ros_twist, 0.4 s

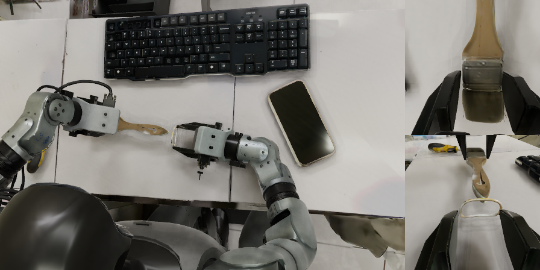R 190 42 29, 13 98 -15, 99 -14 -5, 37. L 216 204 38, -4 -17 -98, -99 13 2, 37. Camera 146 -200 848, 6 23 -97, 5 -97 -23

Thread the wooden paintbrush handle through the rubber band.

right_twist: {linear: {x: 0.000, y: 0.000, z: -0.001}, angular: {x: 0.00, y: 0.00, z: 0.00}}
right_gripper: {position: 0.033}
left_twist: {linear: {x: -0.003, y: -0.006, z: 0.003}, angular: {x: 0.00, y: 0.00, z: 0.01}}
left_gripper: {position: 0.024}
